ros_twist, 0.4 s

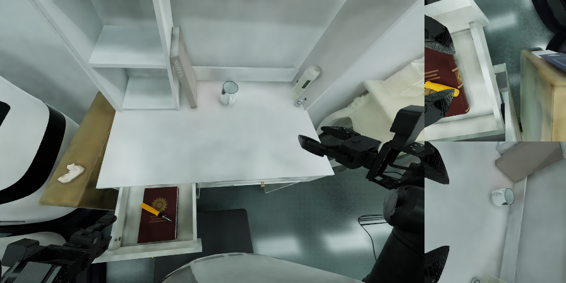R 376 -326 225, 78 24 -58, 29 -96 -1, 92. L 138 352 -33, 28 -2 -96, 93 -23 28, 56. Camera 154 42 621, 44 -11 -89, -8 -99 8

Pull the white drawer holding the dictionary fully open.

right_twist: {linear: {x: 0.000, y: 0.000, z: 0.000}, angular: {x: 0.00, y: 0.00, z: 0.00}}
right_gripper: {position: 0.092}
left_twist: {linear: {x: -0.048, y: -0.014, z: -0.065}, angular: {x: -0.25, y: 0.20, z: 0.46}}
left_gripper: {position: 0.055}
